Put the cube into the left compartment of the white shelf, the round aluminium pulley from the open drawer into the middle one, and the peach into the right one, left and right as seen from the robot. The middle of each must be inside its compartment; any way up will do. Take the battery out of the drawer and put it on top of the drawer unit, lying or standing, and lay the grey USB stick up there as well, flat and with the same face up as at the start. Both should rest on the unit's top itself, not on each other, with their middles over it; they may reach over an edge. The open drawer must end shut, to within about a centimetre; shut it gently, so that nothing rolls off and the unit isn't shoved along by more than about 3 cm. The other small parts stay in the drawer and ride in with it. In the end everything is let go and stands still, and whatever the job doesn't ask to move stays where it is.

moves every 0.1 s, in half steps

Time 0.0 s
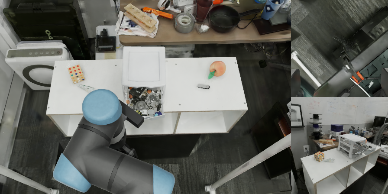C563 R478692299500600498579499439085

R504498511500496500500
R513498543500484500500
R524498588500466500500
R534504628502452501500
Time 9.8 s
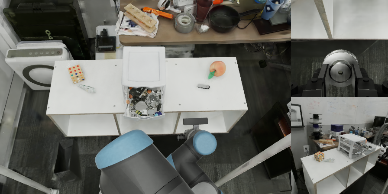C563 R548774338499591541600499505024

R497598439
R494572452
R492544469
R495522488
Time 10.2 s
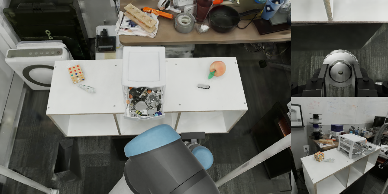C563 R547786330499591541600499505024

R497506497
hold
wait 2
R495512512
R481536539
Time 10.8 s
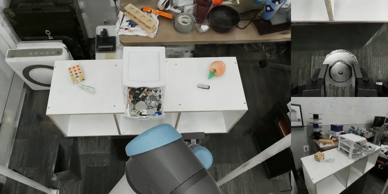C563 R546788331498591541600500505024

R460572579
R429606611
R400632623502502501490
R376646617
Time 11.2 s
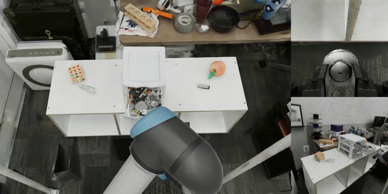C563 R532807350498591541600500505024

R369642595504502501490
R381620569
R418582539
R461538517
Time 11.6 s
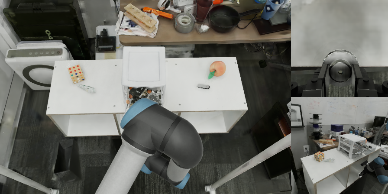C563 R514825362498590543600500505024

R490512505
hold
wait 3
R498506511503500500490
R497510521
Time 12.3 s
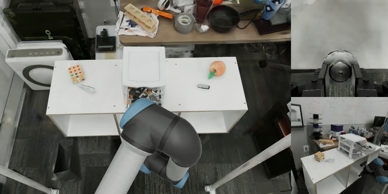C563 R513827363498590543600500504024

R496514529506500500490
R496514526
R495514524504502501490
R496512523
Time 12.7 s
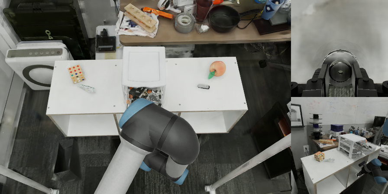C563 R512829368498589546600500504024

R497510519
R497508516503500500490
R497508513
R497510513
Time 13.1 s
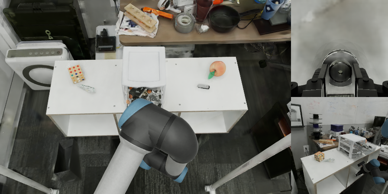C563 R512831371498588547600500503024

R497508513
R497508513503500500490
R498506511
R498508509
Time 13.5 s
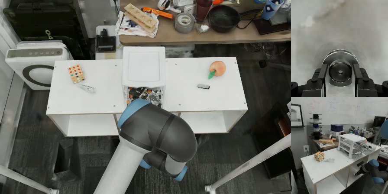C563 R512832373499588548600500503024

R498506509
R496506507
R498504506
R498506506
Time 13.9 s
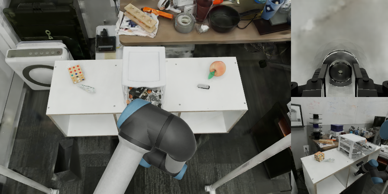C563 R511832375499587548600500503024

R499506504502500501490
R498506506
R499504504
R499504504
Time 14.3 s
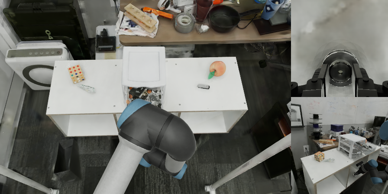C563 R511833376498587549600500503024

R499504504
R499504504
R499504504
R499504504
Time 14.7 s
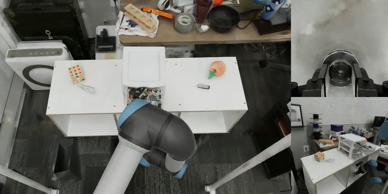C563 R511833376498587549600500503024

R499506504502500501490
R499506504
R497504503
hold
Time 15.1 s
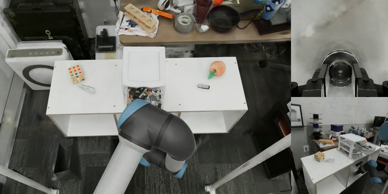C563 R511834377498587550600500503024

hold
hold
hold
R500502500500500500514
R500502500500500500509
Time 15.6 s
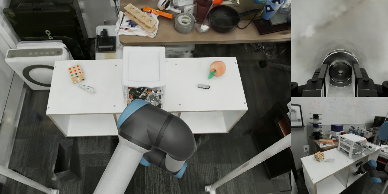C563 R511834377498587550600501503026

R500502500500500500509
hold
hold
hold
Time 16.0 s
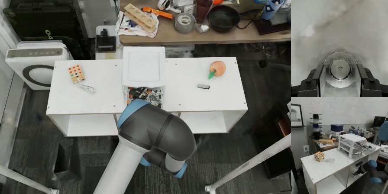C563 R511834377498587550600501503033

R503480487
R505462476
R517436454
R529426443
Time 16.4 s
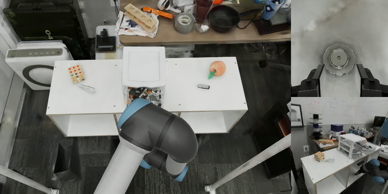C563 R512828371498587549600501503033

R549416432501498498500
R561418431500494497500
R567412436494488498500
R567406445490482499500
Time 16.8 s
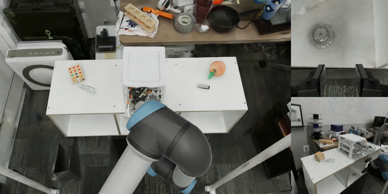C563 R523813359496588547600500508033

R567396457486476498500
R566394462481474497500
R560388468480470496500
R558386471478470494500
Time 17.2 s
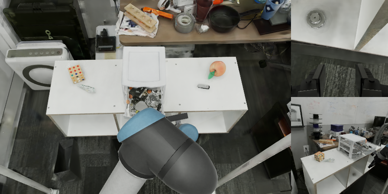C563 R534795352490593535597501525033

R547380474481470494500
R539378473483474493500
R522374472486476495500
R514374472487480497500
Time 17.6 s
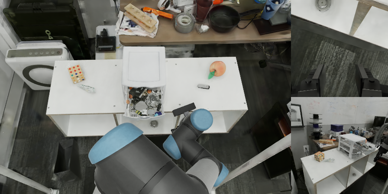C563 R539773347488597522591502540033

R497372470490484499500
R488374471493486499500
R477376472494488500500
R473376473494488500500
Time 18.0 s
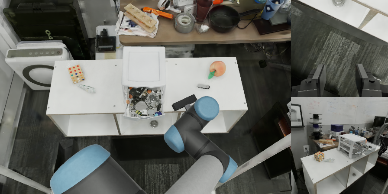C563 R537751342486598515588505548033

R466378475492484501500
R460378476492480501500
R451388486487472502500
R443396495487466502500
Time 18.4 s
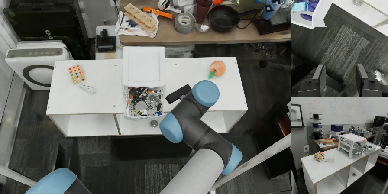C563 R529731338482598506580511559033

R427408513486462501500
R415414524484464500500
R406420535486468498500
R405424536486470498500
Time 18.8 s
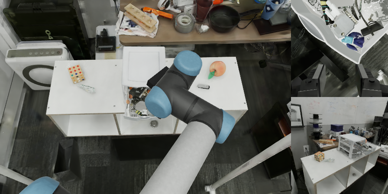C563 R513716342482598493565517574033

R406428537489470498500
R406428537487472497500
R405430539487472497500
R405432539487474497500
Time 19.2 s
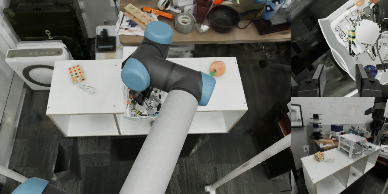C563 R496703350486597482552523583033

R441456525491484498500
R475482510496494499500
hold
hold
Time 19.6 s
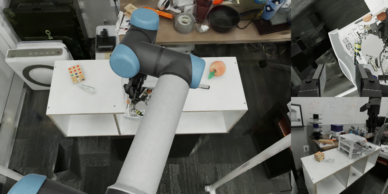C563 R491699352488597478548525584033

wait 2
R500518503
R503568508
R505626512
R503662508
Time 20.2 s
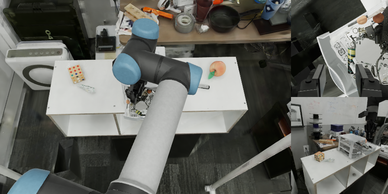C563 R491713353488597478548525584033

R501656498
R500612494
R500554494
R500514497
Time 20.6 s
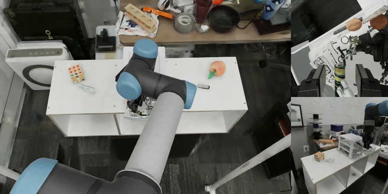C563 R491731353488597478548525584033

hold
hold
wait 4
R500502500501500498488
R500504500501500498488
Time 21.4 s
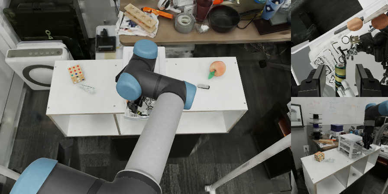C563 R491731353488597478548525584027

R500504500500500500488
R498504499
R498504499
R498506499
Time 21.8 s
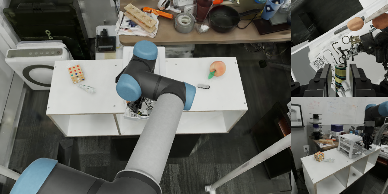C563 R491732352488597478548525584021

R497506500
R497506500
R497506500
R498508499
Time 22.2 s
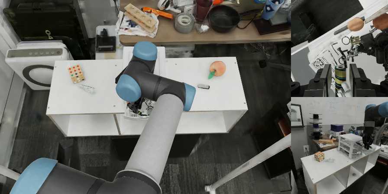C563 R491733352488597478548525584021

R498508499
R497508500
R497508500
R497510500
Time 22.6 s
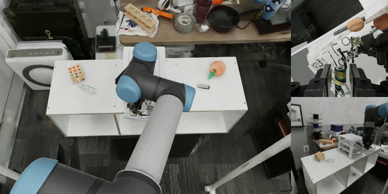C563 R491734352488597479548524584021

R497508497
R496508499
R496508499
R497508500
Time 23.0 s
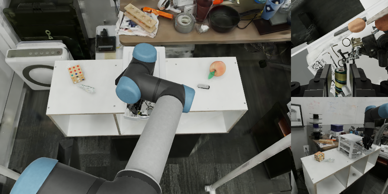C563 R491735352488597478548525584021

R498508499
R497508500
R497508500
R500500500
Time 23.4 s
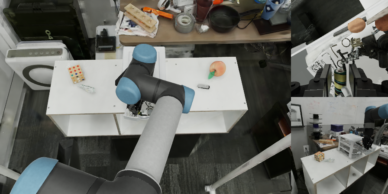C563 R491735352488597479548524584021

hold
R500498500
hold
hold
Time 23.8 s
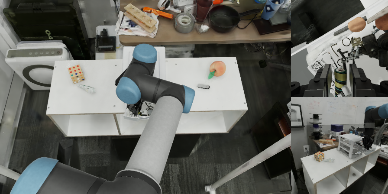C563 R491735352488597478548525584021

R499500502500500500479
R499500502500500500479
R499500502500500500480
R499500502500500500487
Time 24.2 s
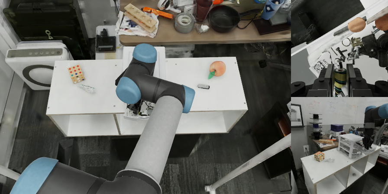C563 R491735352488597478548525584013

R499500502500500500487
R499500502500500500487
R500490500
R500478500
R500464500
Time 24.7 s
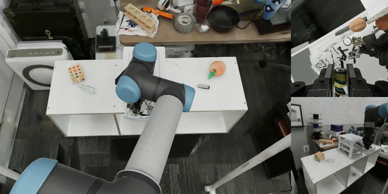C563 R491733352488597478548525584013

R500454500504500498490
R502438501510500495490
R502426501514500493490
R500416518521500489490
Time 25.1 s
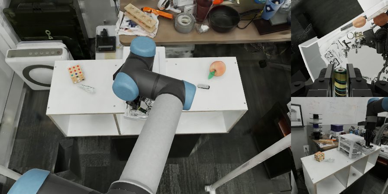C563 R491723352491598483548519585013

R497414534526500486490
R491418559527500484490
R489424570525500487490
R492452552515500492490
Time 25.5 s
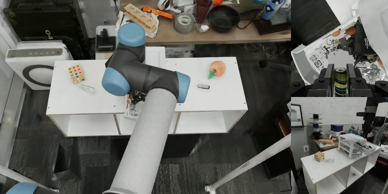C563 R489709362499600498549502587013

R499478523507500495490
hold
hold
hold
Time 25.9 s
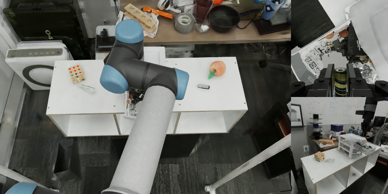C563 R489708363500600500549500587013

R500500518
R496508565
R488522620
R479538652
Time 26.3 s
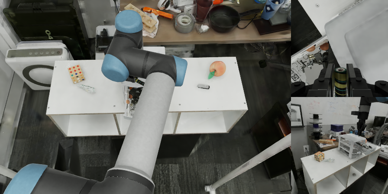C563 R488709374500600500549500587013

R474548645
R478540601
R489522546
R498506509
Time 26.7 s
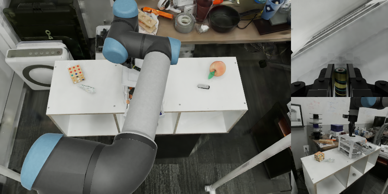C563 R485716394500600500549500587013

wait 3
R500504500
R500506500
R500506500
R500508500
R500508500
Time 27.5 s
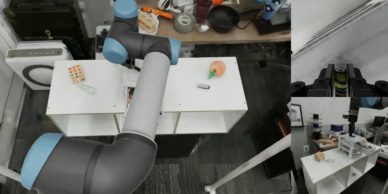C563 R485717394500600500549500587013

R500510500
R500508500
R500510500
R500510500
